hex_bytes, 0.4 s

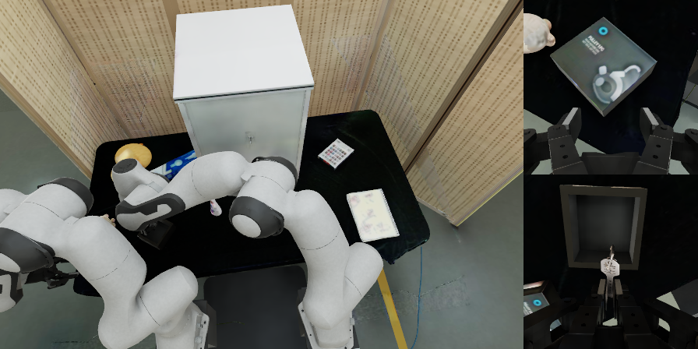R -452 1058 418, -12 97 -22, 90 1 -43, 6. L -716 1112 299, 46 83 32, 57 0 -82, 56. Camera 1191, -2 85 52, 100 2 0

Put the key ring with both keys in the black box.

7FA8067FD8097FD800FFC800800800800800800575
